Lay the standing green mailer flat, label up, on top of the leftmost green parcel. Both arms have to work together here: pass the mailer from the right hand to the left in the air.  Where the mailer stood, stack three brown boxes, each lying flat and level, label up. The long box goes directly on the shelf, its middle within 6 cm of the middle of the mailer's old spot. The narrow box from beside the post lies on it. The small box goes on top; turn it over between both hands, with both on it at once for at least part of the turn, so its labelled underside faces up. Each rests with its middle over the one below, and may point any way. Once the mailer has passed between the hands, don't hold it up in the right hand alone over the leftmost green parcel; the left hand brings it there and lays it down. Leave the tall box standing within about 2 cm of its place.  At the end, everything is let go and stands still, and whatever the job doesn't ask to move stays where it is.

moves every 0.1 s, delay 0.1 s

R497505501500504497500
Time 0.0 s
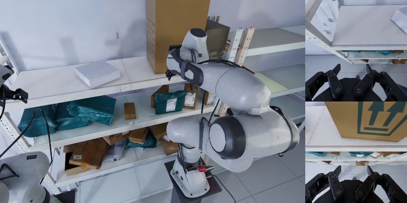C537 R539626476487587547596499528088e566582326 L341626417487587548596499527088e398581276

R494510501501508494500
R490517502502514490500
R490523504503519487500
R491527505504522485500
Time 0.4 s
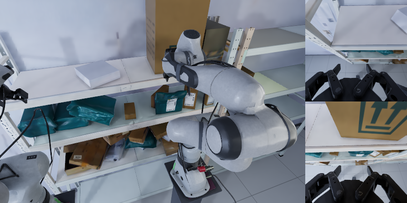C537 R536629476494587548598495521088e562581326 L341626417487587548596499527088e398581276

R492528505505523485500
R492529505508524485500
R491529505510524485500
R491529504512523486500
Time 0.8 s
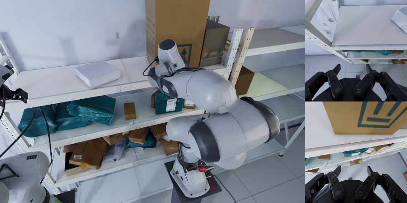C537 R531637476518585550598480499088e550580327 L341626417487587548596499527088e398581276

R492530503513522487500
R492530502515521488500
R493531502516521488500
R492532502518519489500
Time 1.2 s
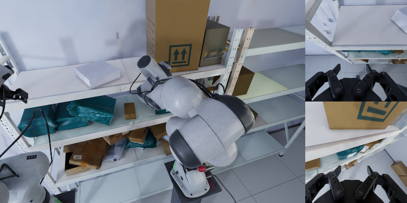C537 R527647476539575554592469475088e537580328 L341626417487587548596499527088e398581276

R492533502519518489500
R492534502520516490500
R492534503521515490500
R490535504521514491500
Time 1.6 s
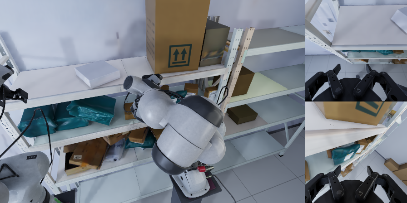C537 R524659475557560557582466454088e522585329 L341626417487587548596499527088e398581276

R488535505522513491500
R486535508521511492500
R486535510521511492500e441545513
R485533514520511492500
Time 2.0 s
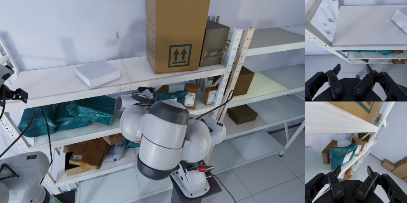C537 R521672475568543559573470438088e507592332 L341626417487587548596499527088e398581276

R485533517519513492500
R484530523518515493500
R482528529517516494500
R480524537515517495500
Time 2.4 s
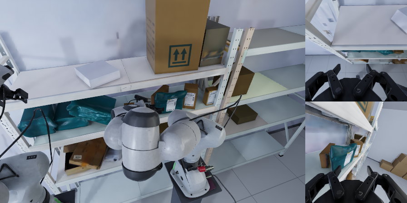C537 R518683478577529557564477426088e492604339 L341626417487587548596499527088e398581276

R479521541514518496500
R479516544512518498500
R479513545511518499500
R483509532508513499500
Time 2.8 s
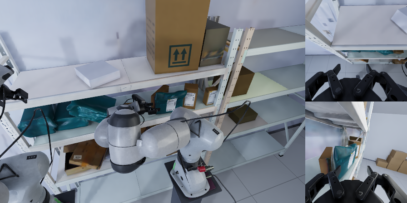C537 R514688489586522547550486415088e478617353 L341626417487587548596499527088e398581276

R484507527506512499500
R485506523506511500500
R485504518505509500500e489527528
R487504516505507500500e491523524
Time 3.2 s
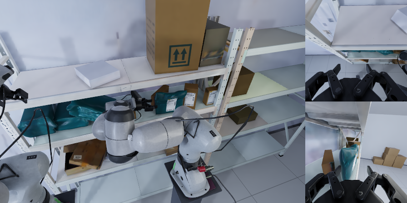C537 R511689498590520538540491409088e472623365 L341626417487587548596499527088e398581276

R490502513504506500500
R491501511504505500500
R492501509504505501500
R492500509504505501500
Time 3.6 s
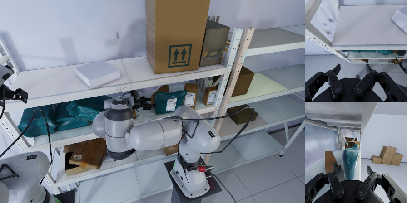C537 R510689502592519534536493407088e471626371 L341626417487587548596499527088e398581276

R492499510503505501500
R492498511503505501500
R492498511503505501500
R493498511504505501500
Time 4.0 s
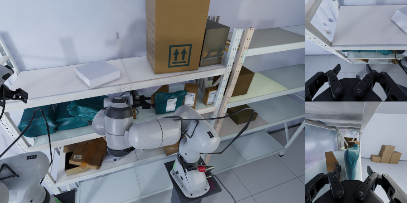C537 R509689504593520532533495406088e470627375 L341626417487587548596499527088e398581276

R493498511504505501500
R492498511504505501500e497506520
R493498509503504501500e498506516
R494498506502504501500
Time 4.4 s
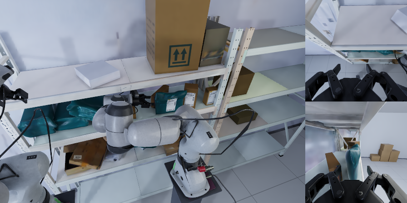C537 R508689506593521529530498405088e470627378 L341626417487587548596499527088e398581276

R495499503502503500500
R495499501
R495499501
R495499501
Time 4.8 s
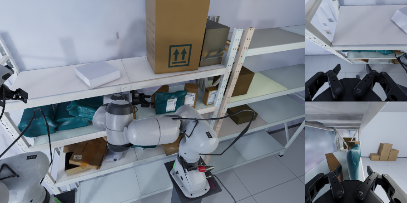C537 R508689507594521528529499404088e469627380 L341626417487587548596499527088e398581276

R496500502
R497500502
R499501502
hold
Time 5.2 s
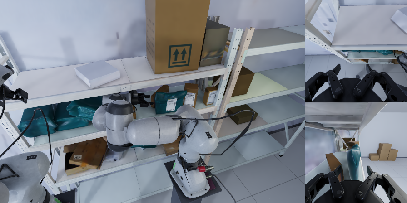C537 R506688507594521527527500404088e469628381 L341626417487587548596499527088e398581276

hold
hold
hold
R500498499
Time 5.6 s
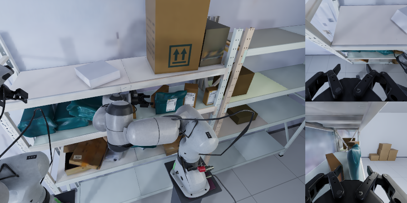C537 R507689508594520527527500404088e469629381 L341626417487587548596499527088e398581276

hold
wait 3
R509500501
R519501504
R529503507
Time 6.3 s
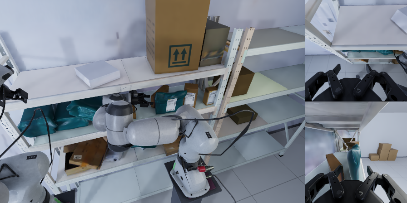C537 R507688508594520526527501404088e469629381 L341626417487587548596499527088e398581276

R536506511
R538508513
R538509514
R532509512
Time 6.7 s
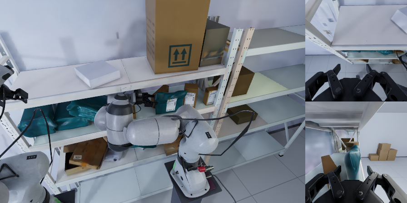C537 R516689510595520525526501403088e469629382 L341626417487587548596499527088e398581276

R526509510
R517508507498498500460
R510507505498498500460
R505506503498498500460
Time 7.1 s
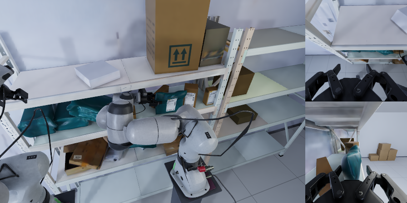C537 R523690512595520525525501403080e469629384 L341626417487587548596499527088e398581276

R503506503498498500460
R503506503498498500460
R503506502498498500460
R504506502498498500460
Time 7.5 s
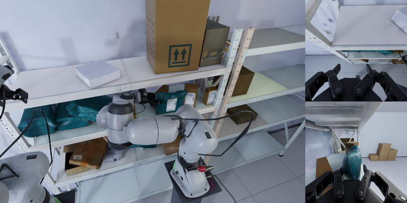C537 R523690512595520525525501403065e469630384 L341626417487587548596499527088e398581276

R503506502498499500460
R503506501
R503506501
R503506501
R502506501
R505497492
R507488484
R507486478496499497490
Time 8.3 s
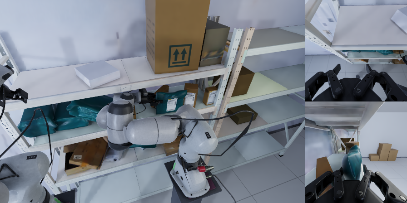C537 R524690512595520526526501404065e469630383 L341626417487587548596499527088e398581276

R505485473494499493490
R501484472493498491490
R499483473493498489490
R498481471493498487490
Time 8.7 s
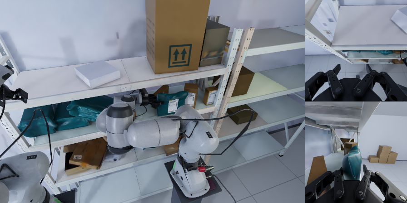C537 R525689507595517527528494404065e469629378 L341626417487587548596499527088e398581276

R498480469493499485490
R496477462492500484490
R493474455491500482490
R489471451491500482490 L514500502497500496500
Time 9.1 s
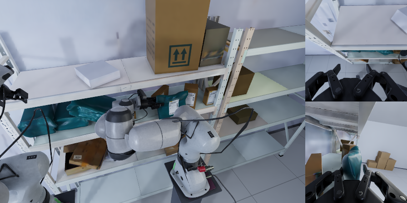C537 R524688499596509528529483406065e470630371 L341626417487587548596499527088e398581276

R486469448491499482490 L527499505494500492500
R484467448491499482490 L542498507491500488500
R483466449490498482490 L550495510489500486500
R482465451490498481490 L553493511488500486500
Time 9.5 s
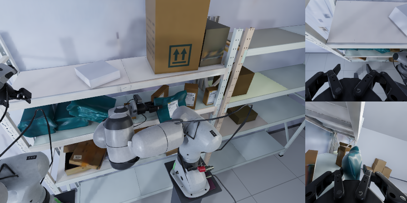C537 R520683486596498529527470409065e473629361 L347626417493590544596495527088e396580277

R481465452490497480490 L554493510487500486500
R479464454490497479490e519488463 L554493509486499487500
R477463455490496478490e521489463 L554492508486499488500
R475462456490495476490 L553491506485499489500
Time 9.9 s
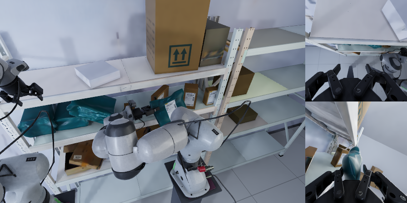C537 R514678474593487533525456414064e477627350 L362625419504594533595486528088e392574282

R474460457491494475490 L553491505485499489500
R473460457492494474490 L553490504485498490500
R472460458492495474490 L554490504485498491500
R471461458493495474490 L554489502485498492500
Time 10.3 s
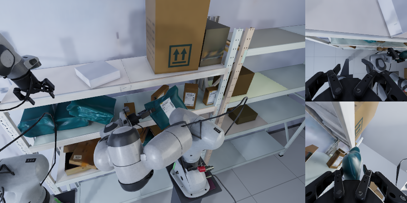C537 R507672463587472541519442421064e483626340 L376624420513597520593481530088e389569289

R470462458493496475490 L554489501484498493500
R470463457494496475490 L554488500484498494500
R470463456494496475490e527487474 L553487500484498494500
R470464455495496474490e528488475 L553487500484497495500
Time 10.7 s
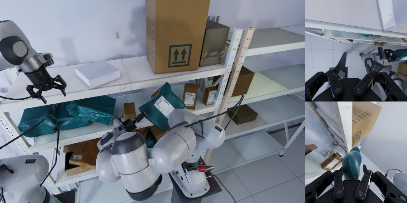C537 R499666452577458548508431428064e490625332 L391622419519598506592481534088e388564296

R470464454496496474490 L553487499484497496500
R471466452498497474490 L553487498484497497500
R471467452498498475490 L553486498485497498500
R472469451499498475490 L553486497485496499500
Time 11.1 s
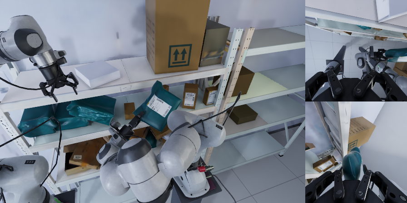C537 R492661440565446554494426433064e497624325 L406620418521597492591483539088e387560304

R472470450499499476490 L552485496485496500500
R473471448500499476490 L552485496485496501500
R474473447501499477490e527489484 L552485495485496501500
R475474445502500477490e528491484 L552485495485495502500
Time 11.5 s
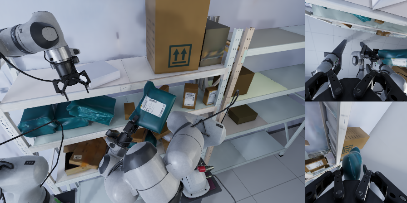C537 R486657428552435556477426436064e503622321 L420617416521596480589489544088e387558313

R476476444503500478490 L552485495485495502500
R479477442504500478490 L552485495486495503500
R481479441505500479490 L552485494487495503500
R486481440506501481490 L552485493487494504500
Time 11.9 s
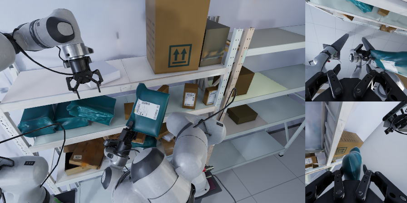C537 R481654414538426556460432438064e510622316 L434614414519593469587498549088e387556322

R489482439506502483490 L551484493487494504500
R493484439507502485490e527494489 L551484493486493505500
R496485439507502486490e528495489 L551484493486493505500
R498485442507501488490 L551484493486492505500
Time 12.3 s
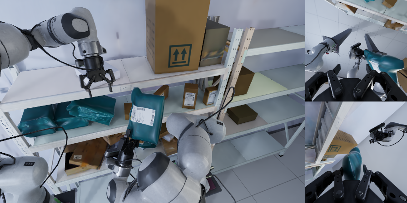C537 R481653400527419552446442439064e516622313 L448611411516590460584508554088e388555332

R498486445507500489490 L552485493486492505500
R497487455507499492490 L551485493486491505500
R496487463506499495490 L551485493486491505500
R494487471505498497490 L547485493486491505500
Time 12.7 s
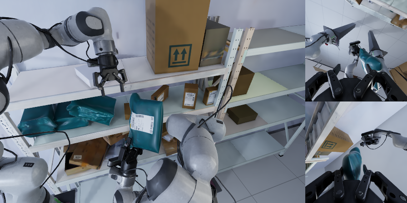C537 R483653389520415549438450439064e523623310 L462609408515586452578519559088e389556344

R493487475505498498490e509496498 L542486494487492505500
R492487478504497498490e508496498 L530488496490494503500
R493487477504497498490 L522489498492495502500
R494488475505497498490 L517490498493496502500
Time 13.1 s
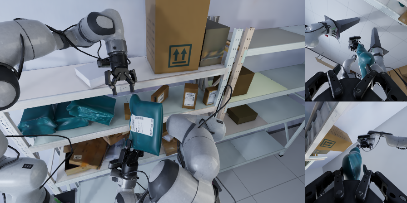C537 R483653386519414548436452440064e524623309 L474608406515582444573529562088e390558354

R495488474505497498490 L515490497494497502500
R495488473505497498490 L514490495495497502500
R495488473505497498490 L514491495495497502500
R495488472505497498490e514500496 L513492495495497502500
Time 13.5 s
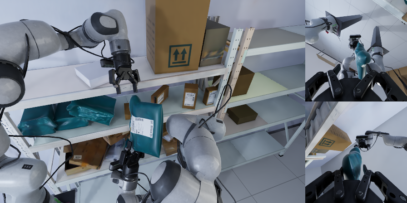C537 R484653384517413547434454440064e526623309 L477607406516580442570533563088e391559359

R495489472505496498490e515500496 L513492495495498502500
R495489472506496498490 L512492495495498501500
R495489474506496499490 L513492495495498501500
R495489478506496500490 L512492495495497501500
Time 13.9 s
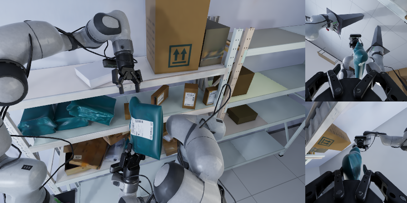C537 R484653381516413547433456440064e528623308 L480606406516578440568536564088e392561361

R494489481505496500490 L512493495495497502500
R493489482505496500490 L512493495495498502500
R493489482505496500490e509502498 L510493496496498501500
R493489482505496500490e509502498 L507493497497499500500
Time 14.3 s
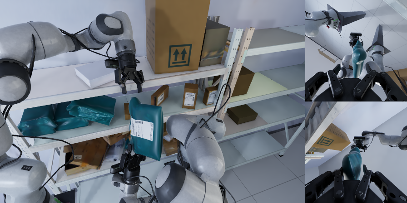C537 R484652380515412546433457440064e530624308 L483606405516576438566539565088e393561363

R495491485504497501490 L504493497
R496494489503498501490 L503493497
R497496495 L502493497
R498498499 L502493497
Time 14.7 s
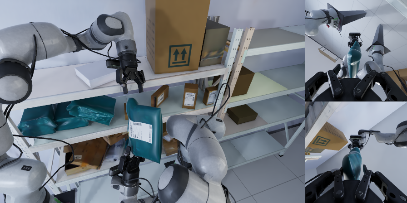C537 R483650376513411543435459436064e531624307 L484606405516576437565540564088e393562365

R499500502 L502494497
R500500502 L501496498
R500501502 L501498499
hold
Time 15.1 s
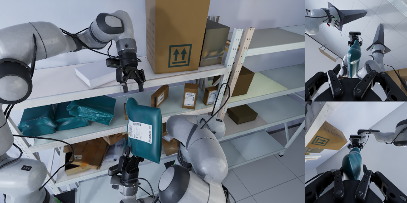C537 R483650375514410542435460436064e532625307 L484604404517575436565540564088e393562365

hold
hold
hold
hold
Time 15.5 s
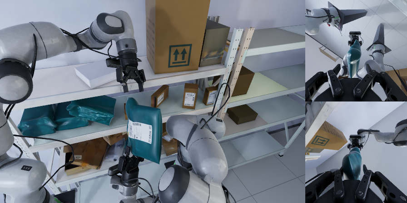C537 R483650375514410542435460436064e532625307 L484604404517575436565541564088e393562365

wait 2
L507504491501502503500
L515508483503504506500
L514508484503504506500
L511513486504504505500
L506516490503502503500
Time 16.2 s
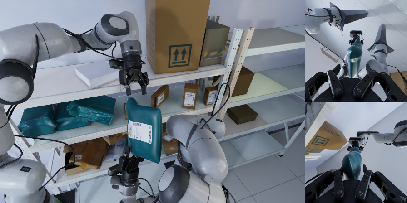C537 R483650375514410542435460436064e532625307 L488605399512575435566543562088e395563365

L502517496503501502500
L500518498503500501500
L500518499504499501500
L500518499504499500500
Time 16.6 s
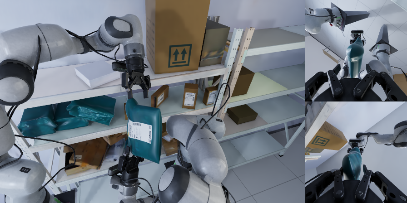C537 R483650376514410542435460436064e532625307 L489607396509575435566545560088e396563365

L500517498505499500500
L499516497505499500500
L499516497505500500500
L498515496505500500500
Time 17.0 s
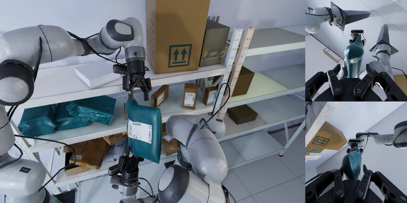C537 R483650376514410542435460436064e531625307 L490610395509575434566546560088e396563365

L498516496505500499500
L498516496505499499500
L498516496505499499500
L498515495505500498500
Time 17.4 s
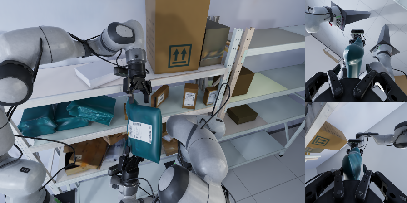C537 R483650376514411542435459436064e531625307 L490612393508575434565546560088e396562364

L498513496505500498460
L498510498505500498460
L498508499505500498460
L497507499504500498460
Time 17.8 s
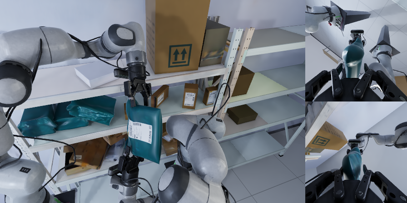C537 R483650376514411543435459436064e532625307 L491614393508575435565546561072e396562363

L495507497504501499460
L494507497504501499460
R500498501 L494507497503501499460
R500498501 L494507498503501499460
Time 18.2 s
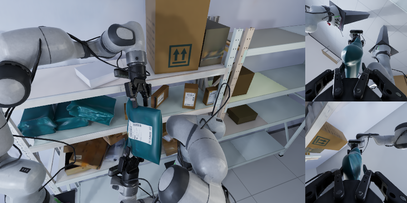C537 R483651376513411543435460436064e532625307 L491614393509576436565544562063e396561361

R500498501 L495507500
R500497501 L496508501
R500497502 L497507502
R501497502 L498507502
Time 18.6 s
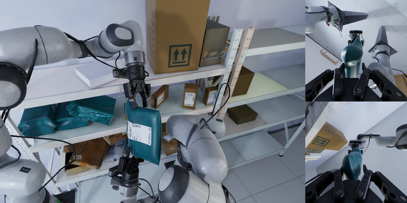C537 R483651376513411543435460436064e532625307 L490613392510578438566542563063e395560358

R501497501 L498507502
R501497501 L499507502
R501497501 L499507502
R501497501 L499507502
R501497501 L499507502
R501497500 L499507502
R501497500 L499507502
R501497500 L499508502
R501497500 L499508502
R501498500 L499508502
